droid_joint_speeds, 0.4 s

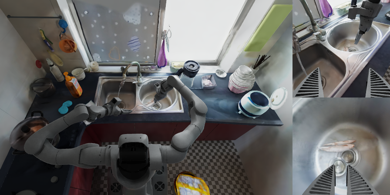R joints 25 -46 -72 -84 114 -79 -37, 582 -177 157, 23 13 -97, 49 -87 0, 29. L joints 40 85 -8 -150 -113 55 23, 431 86 317, 56 -48 -67, -72 -69 -11, 114. Camera -195 -36 1329, 57 -3 -82, -2 -100 2

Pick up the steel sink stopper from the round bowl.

[0.22, 0.44, -0.52, 0.60, -0.32, 0.01, 0.52, 0.74, -1.43, -0.64, 1.20, 0.31, -0.17, 0.48, 0.40, 0.05]
